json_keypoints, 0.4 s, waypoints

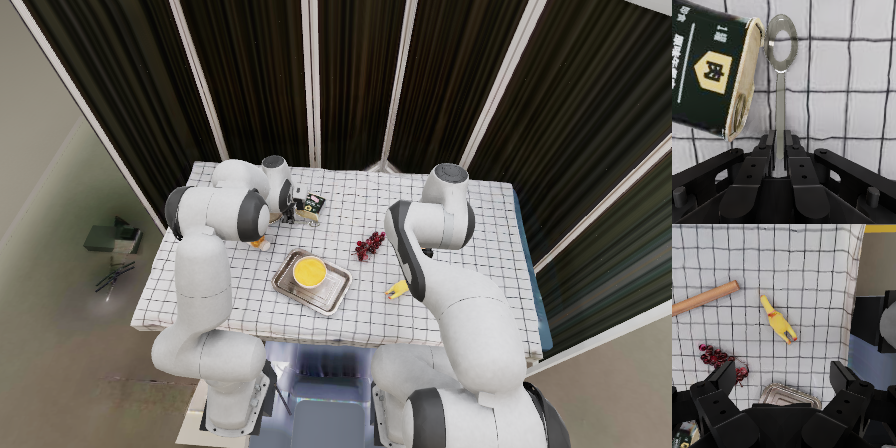R 333 -256 311, -1 -1 -100, -100 1 1, 85. L 592 171 21, 0 -9 -100, -100 4 0, 7. Camera -186 -40 1223, 54 2 -84, 7 -100 2
{"right": {"points": [334.1, -255.2, 430.6, 385.7, -256.7, 310.2, 280.8, -255.6, 311.0]}, "left": {"points": [592.1, 181.6, 140.6, 578.0, 171.4, 21.1, 605.1, 170.3, 21.1]}}

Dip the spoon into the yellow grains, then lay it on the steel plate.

{"left": {"points": [578.2, 177.0, 203.3, 567.8, 166.7, 83.8, 587.7, 165.9, 83.8]}}
